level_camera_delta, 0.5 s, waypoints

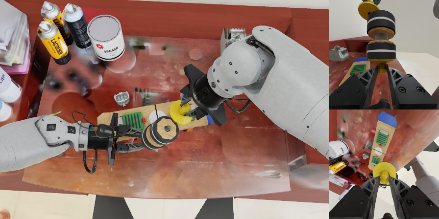R 50 680 276, -41 91 -1, 50 22 -84, 22. L -49 825 241, 98 21 0, 0 -1 -100, 22. Camera 972, 0 93 38, 100 0 0

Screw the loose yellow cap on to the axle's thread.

R485505486523456504478 L500500500500500500478
